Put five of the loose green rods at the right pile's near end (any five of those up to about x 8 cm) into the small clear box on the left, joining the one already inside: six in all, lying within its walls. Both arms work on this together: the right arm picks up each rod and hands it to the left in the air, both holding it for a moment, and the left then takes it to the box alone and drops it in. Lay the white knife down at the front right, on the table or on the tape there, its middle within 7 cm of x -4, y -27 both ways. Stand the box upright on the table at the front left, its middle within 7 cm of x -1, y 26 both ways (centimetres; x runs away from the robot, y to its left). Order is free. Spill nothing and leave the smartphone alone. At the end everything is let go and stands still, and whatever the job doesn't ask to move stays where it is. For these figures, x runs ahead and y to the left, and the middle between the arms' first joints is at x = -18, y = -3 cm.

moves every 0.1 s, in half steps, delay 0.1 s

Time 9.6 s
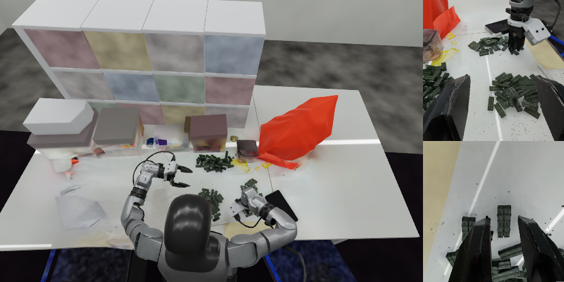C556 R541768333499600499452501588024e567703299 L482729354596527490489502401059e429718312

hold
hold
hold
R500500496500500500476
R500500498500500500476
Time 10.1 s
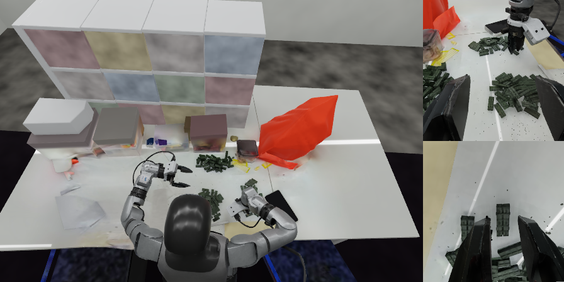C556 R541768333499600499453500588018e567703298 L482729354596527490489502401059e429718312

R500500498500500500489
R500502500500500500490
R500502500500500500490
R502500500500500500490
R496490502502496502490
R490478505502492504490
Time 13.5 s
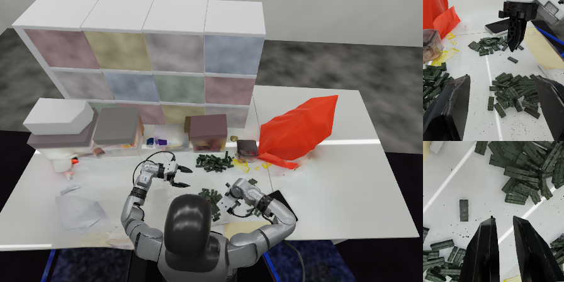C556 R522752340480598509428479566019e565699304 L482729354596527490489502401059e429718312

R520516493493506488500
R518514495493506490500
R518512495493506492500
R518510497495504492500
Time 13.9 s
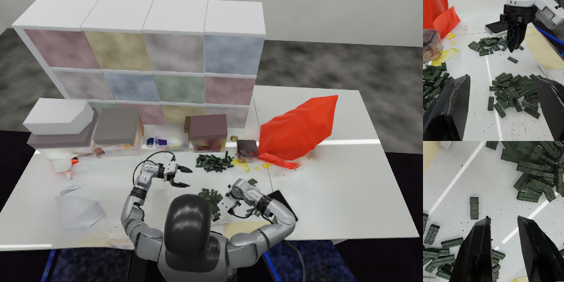C556 R525753339485599507428485568023e565700304 L482729354596527490489502401059e429718312

R516510497495504492500
R516510495495504492500
R512508497498504494500
R512508497496504494500
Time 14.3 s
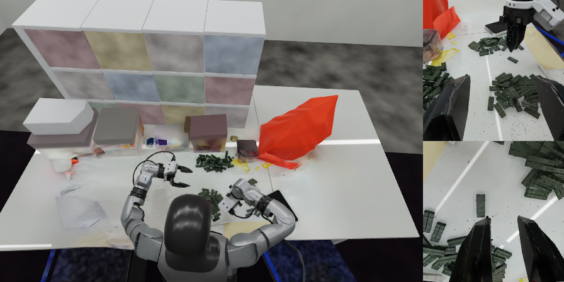C556 R526754339488599505429488569023e565700304 L482729354596527490489502401059e429718312

R512510495495504492500
R512510495493506490500
R514510495493506490500
R514508495493506490500e497490508
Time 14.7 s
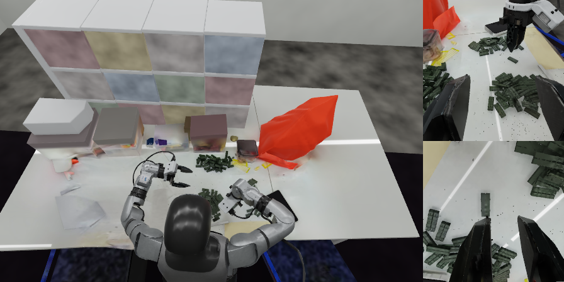C556 R527755339492600503430492571023e564700304 L482729354596527490489502401059e429718312

R516510495493506490500e497488508
R515512491493506490500
R515514489491508493500
R512508493494506494500
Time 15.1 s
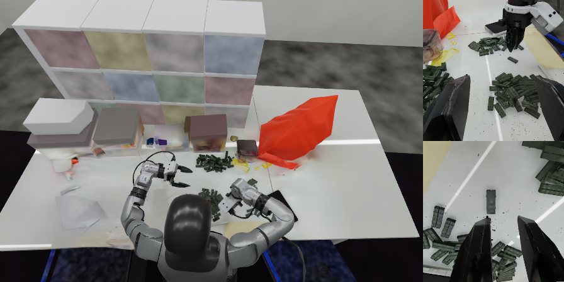C556 R529756338497600501431497572023e564699306 L482729354596527490489502401059e429718312

R508504495496504496500
R504504496
R504504496
R504504496
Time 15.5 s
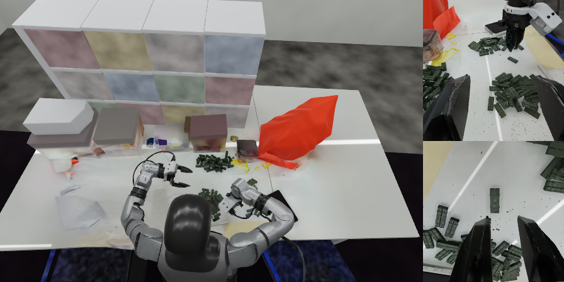C556 R530757338499600501432499574023e564699306 L482729354596527490489502401059e429718312

R502502498
hold
hold
hold
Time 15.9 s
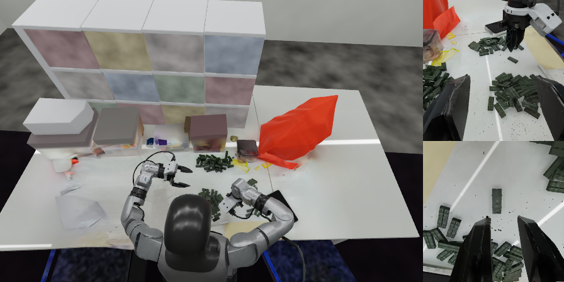C556 R530757338499600500433500574023e564699306 L482729354596527490489502401059e429718312

hold
R500512500
R502524500
R502534500
R504528500
R504528500
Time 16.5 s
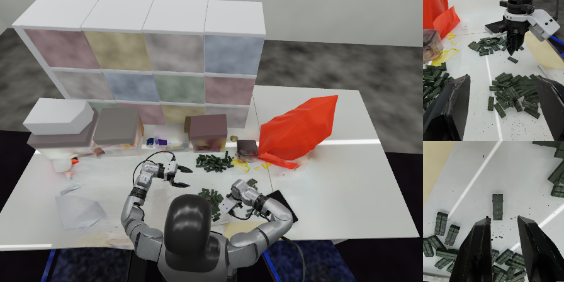C556 R530761337498600498433500574023e563701306 L482729354596527490489502401059e429718312

R504530500
R504526500
R504522502
R504520500
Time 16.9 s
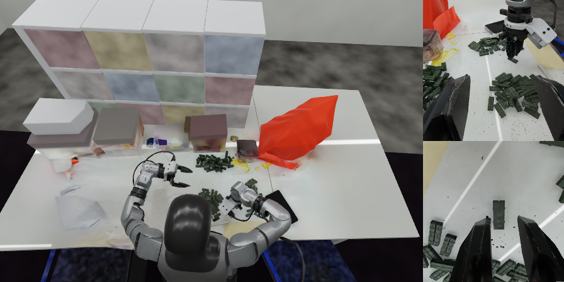C556 R530765337498600499433500574023e562703306 L482729354596527490489502401059e429718312

R502520500
R504516500
R504510500
R504506498
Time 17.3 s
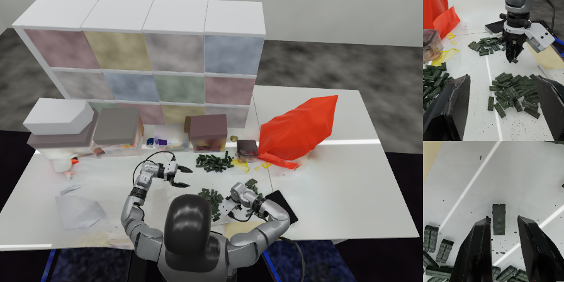C556 R530767337499600499433500575023e562704306 L482729354596527490489502401059e429718312

R502504498500500498476
R502504500500500498476
R502502500500500498489
R502502500502498500490
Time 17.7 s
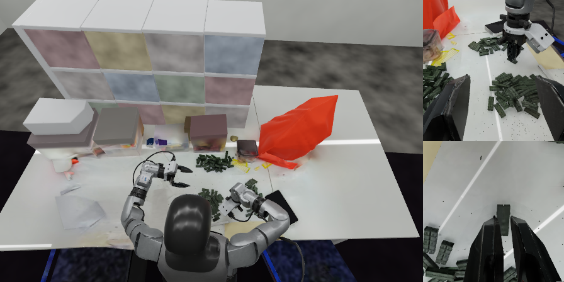C556 R530768337499600499433500575010e562704306 L482729354596527490489502401059e429718312

R502502500502498500490
R502502500500500498490
R496490500502498502490
R492480503502494506490
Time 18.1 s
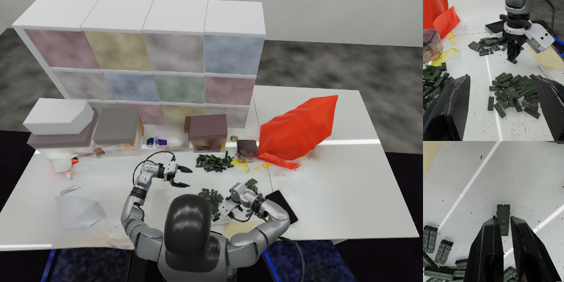C556 R530768337499600499433500574010e562704306 L482729354596527490489502401059e429718312

R475462508509484515490
R457448515514476523490
R439438520516472529490
R430434523516470531490
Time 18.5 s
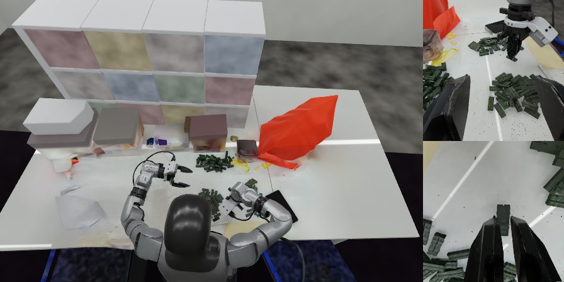C556 R527762339492600504427491568010e563702306 L482729354596527490489502401059e429718312

R426434523514470533490
R426432523514470531490
R424434526514470531490
R424436526516470531490
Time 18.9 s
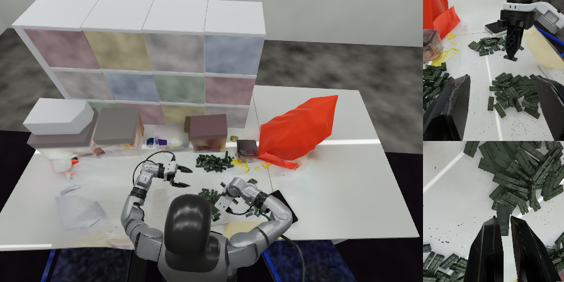C556 R516752343474596510419473552010e562699308 L482729354596527490489502401059e429718312

R424436526516470533490
R424434526516472533490
R422434526514472533490
R424434526514472531490
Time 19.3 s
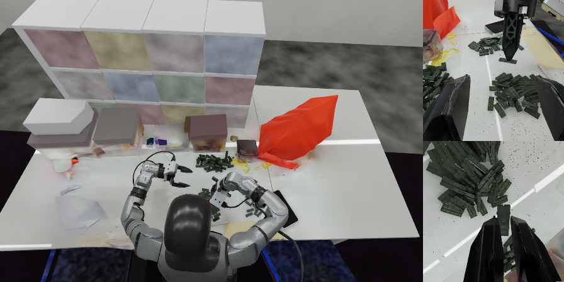C556 R503743347456589513418455534010e559698312 L482729354596527490489502401059e429718312

R424434526514470531490
R426434523516470533490
R433438521516470533490e462504527
R443444520516472531490e462504525
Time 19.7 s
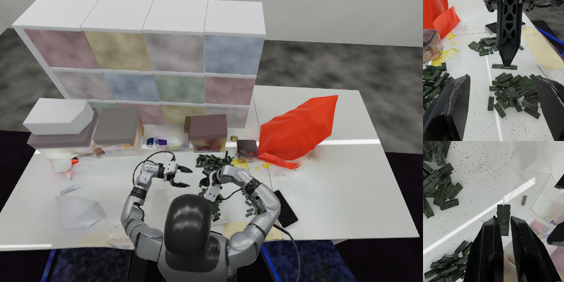C556 R491734351440579511423439516010e553698317 L482729354596527490489502401059e429718312

R465460517512482521490
R485474511507492512490
R494482504504498506490
R492482501502498504490
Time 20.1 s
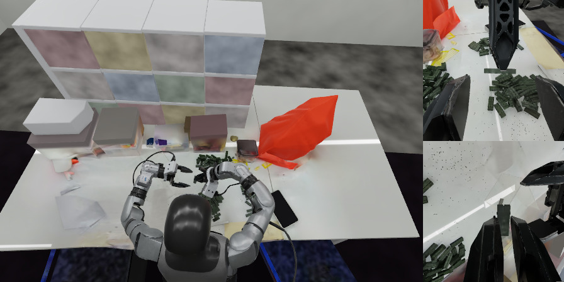C556 R486730354431572509428431506010e549699319 L482729354596527490489502401059e429718312

R492482501
R492484501
R492486499
R494490498
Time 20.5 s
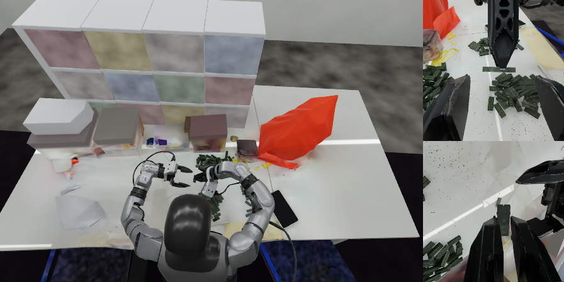C556 R486729354431572509428430505010e549699320 L482729354596527490489502401059e429718312

R498494500
R498496498
hold
hold
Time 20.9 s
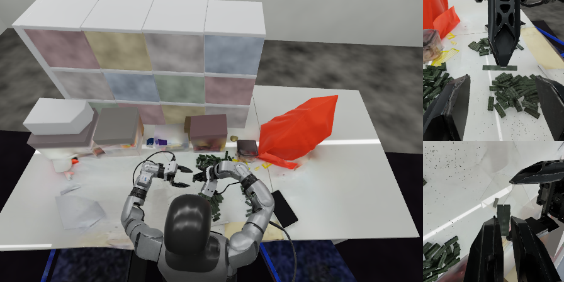C556 R485728354430571509429430505010e549698320 L482729354596527490489502401059e429718312

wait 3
L508502501
L516504501
L520504501
L520504499
L518502499
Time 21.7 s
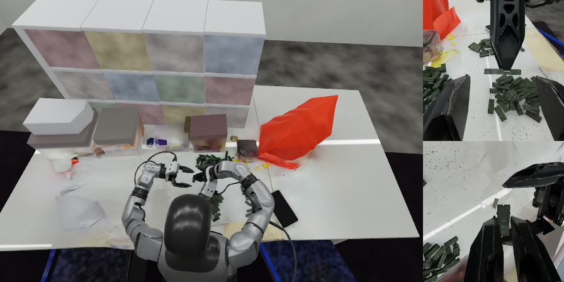C556 R485728354430571509429430504010e549698320 L484730354596526491490501401059e429718312

L518502499
L520502499e498492506
L516502499e496490506
L510500497500502500460
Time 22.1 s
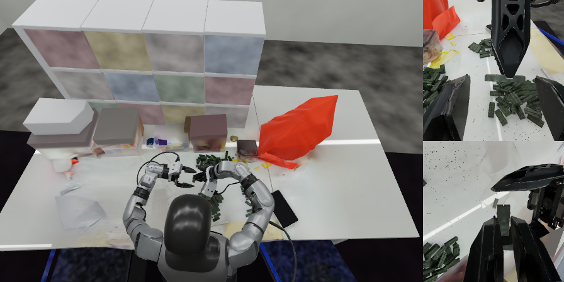C556 R485728354430571509429430505010e549698320 L487730354596527491490501401059e430719313

L504498498500502498460
L502498500502500500460
L500496502502500500469
L500496502502500500469
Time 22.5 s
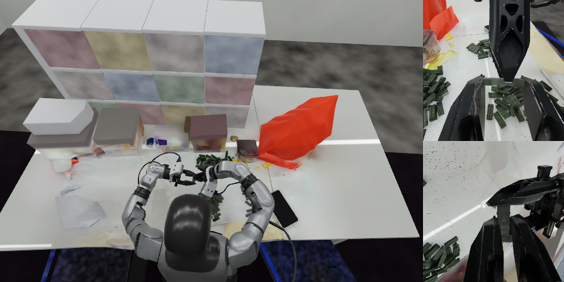C556 R485728353430571509429430504010e549698320 L488731354596527490489501401032e430718313

L500498502502500500469
hold
hold
hold
hold
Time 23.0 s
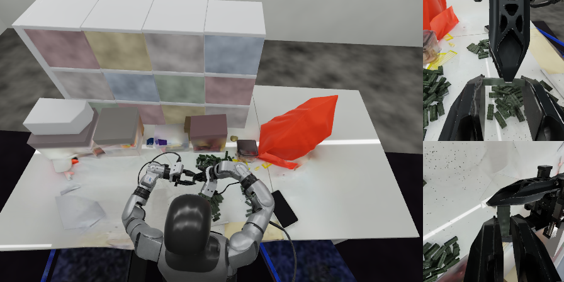C556 R485728354430571509429430504010e549698320 L488731354596527490489501401032e429718313

R500502502500500500514
R500502502500500500514
R500502500500500500511
hold
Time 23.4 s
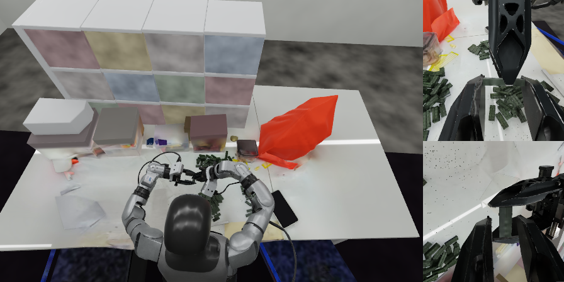C556 R485728354430571509429430505022e549698320 L488730354596527490489503401032e430718313

hold
hold
hold
hold
hold
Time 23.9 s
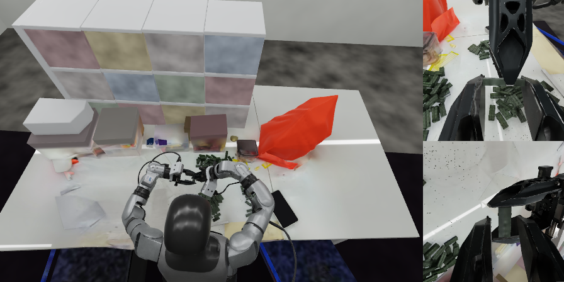C556 R485728354430571509429430505023e549698320 L488730354596527490489502401032e430718313

hold
hold
L489508515496490504490e496498498
L460528551489464517490e486488495
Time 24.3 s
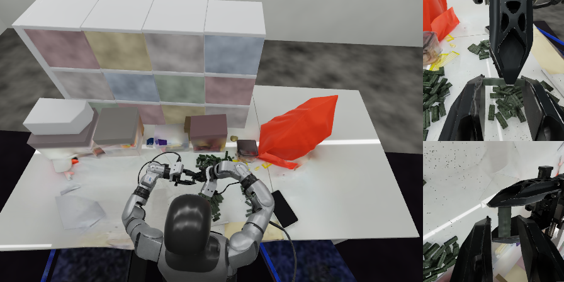C556 R485728354430571509429430504023e549698320 L488730354596527491490502401032e429717313

L411554595480428534490e471476490
L354576619475402548490e463466487
L314582614476392554490e463464485
L308572586480402554490e469466484
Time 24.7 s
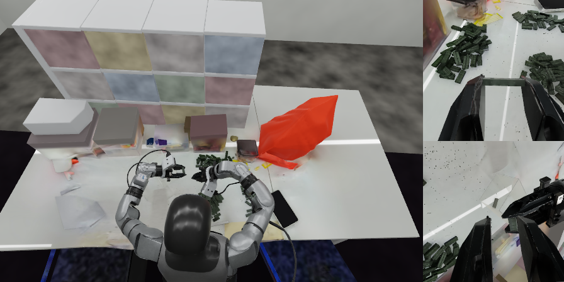C556 R485728354430571509429430504023e549698320 L470739370584547527533494406032e425714311

L349548549487430539490e479476489
L419526520491464521490e490488495
L469508508497488508490
L488502503
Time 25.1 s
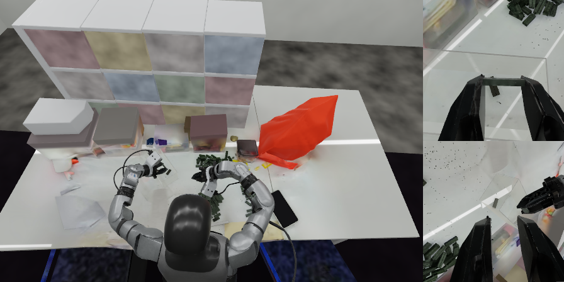C556 R485728354430571509429430504023e549698320 L449747378558565549566498425032e421710310

L494498502
L494498502
L494498502
L496498502
hold
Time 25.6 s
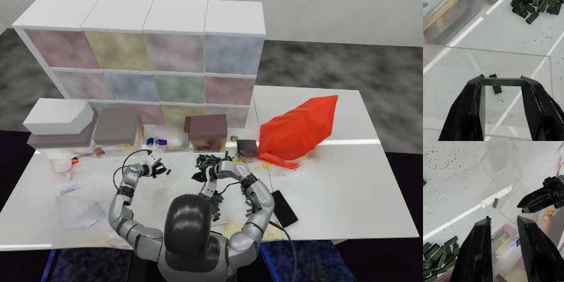C556 R485728354430571509429430504023e549698320 L448747378557565549567497425031e421710310

hold
R500498502e500500500
R500498506498504502500e502500500
R501494512496512504500e504498498
R503492520493520509500e508498495
R506490524489526511500e510498495
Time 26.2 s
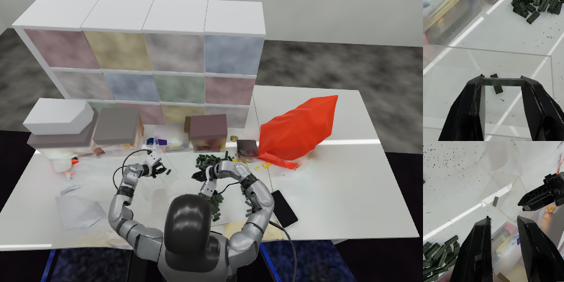C556 R485728355430570511430429507023e549698320 L448747379557566549567498425031e421709310

R508490529487530511500e510496495
R512488533483536511500e512496493
R517490539481542513500e514494493
R523494540479546514500e515494491
